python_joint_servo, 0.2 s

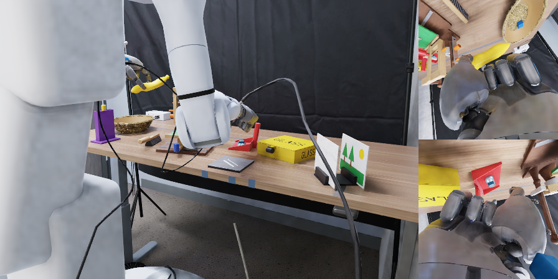R joints -67 -18 -22 -116 -48 -32 5, 555 -95 97, 44 50 -75, -81 58 -9, 46, tips -49 -139 237, -48 -193 237, -20 -146 137, 1 -147 132, 19 -153 122. L joints 82 41 -13 -144 51 26 -41, 487 290 243, 34 -20 -92, 89 38 25, 30, tips -34 151 232, -35 191 234, -8 146 136, 12 148 131, 31 154 121. Camera -554 -615 336, 85 48 -23, 50 -87 1
right.servo_j([-1.174, -0.308, -0.379, -2.033, -0.834, -0.564, 0.082])
right.gripper.move(0.046)
right.move_thumb(-0.049, -0.139, 0.237)
right.move_index(-0.048, -0.193, 0.237)
right.move_middle(-0.020, -0.146, 0.137)
right.move_ring(0.001, -0.147, 0.132)
right.move_little(0.019, -0.153, 0.122)
left.servo_j([1.430, 0.710, -0.234, -2.511, 0.886, 0.447, -0.715])
left.gripper.move(0.030)
left.move_thumb(-0.034, 0.151, 0.232)
left.move_index(-0.035, 0.191, 0.234)
left.move_middle(-0.008, 0.146, 0.136)
left.move_ring(0.012, 0.148, 0.131)
left.move_little(0.031, 0.154, 0.121)

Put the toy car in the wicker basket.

right.servo_j([-1.086, -0.253, -0.448, -1.985, -0.913, -0.698, 0.142])
right.gripper.move(0.045)
left.servo_j([1.379, 0.712, -0.238, -2.441, 0.875, 0.454, -0.721])
left.gripper.move(0.000)
